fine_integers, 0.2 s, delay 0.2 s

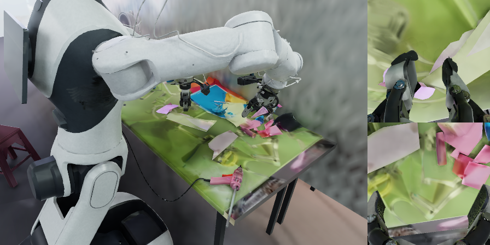R 509 -289 143, 8 36 -93, 98 -22 0, 119. L 454 82 32, 1 0 -100, -61 -79 -1, 32. Camera -239 -754 636, 53 65 -54, 77 -63 -1
50901,-28950,14271,-22423,-17952,-4348,11945,45358,8200,3192,-29740,10051,-168,3161

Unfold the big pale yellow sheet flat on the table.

50905,-28944,14280,-22430,-17955,-4341,11989,45242,8226,2138,-29733,10074,-108,3034
